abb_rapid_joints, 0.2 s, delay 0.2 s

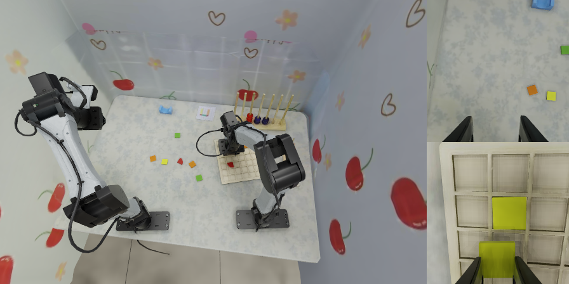R joints 20 94 52 -36 -5 13, 287 -107 35, 17 15 -97, 15 -98 -13, 24. L joints 30 78 101 -85 14 26, 260 331 325, 51 1 -86, 1 -100 -1, 34. Camera -168 -46 914, 50 0 -87, -1 -100 -1
T_ROB_R: MoveAbsJ [20.4,94.0,51.9,-35.5,-4.8,13.0], vmax, fine, tool0;
T_ROB_R: g_MoveTo 23.9;
T_ROB_L: MoveAbsJ [29.5,77.6,100.6,-85.4,13.9,25.7], vmax, fine, tool0;
T_ROB_L: g_MoveTo 34.4;

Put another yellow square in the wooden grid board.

T_ROB_R: MoveAbsJ [19.7,93.8,52.2,-35.4,-5.4,13.3], vmax, fine, tool0;
T_ROB_R: g_MoveTo 17.9;
T_ROB_L: g_MoveTo 32.9;
